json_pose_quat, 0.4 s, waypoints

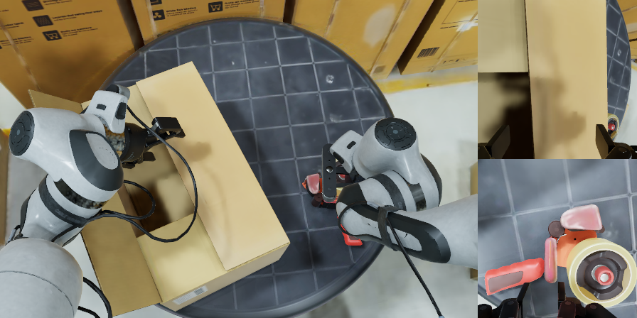R 380 -224 118, 0 0 -100, 98 -18 0, 32. L 497 183 273, 25 -52 -82, 24 -78 57, 90. Camera 86 82 1164, 37 -5 -93, -12 -99 0
{"right": {"position": [0.380, -0.224, 0.118], "rotation": [0.000, 0.767, 0.641, 0.000], "gripper": 0.032}, "left": {"position": [0.497, 0.183, 0.273], "rotation": [0.290, 0.941, 0.155, 0.086], "gripper": 0.090}}

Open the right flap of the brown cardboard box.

{"right": {"position": [0.394, -0.190, 0.082], "rotation": [0.000, 0.768, 0.640, 0.000], "gripper": 0.033}, "left": {"position": [0.504, 0.158, 0.230], "rotation": [0.291, 0.940, 0.154, 0.085]}}
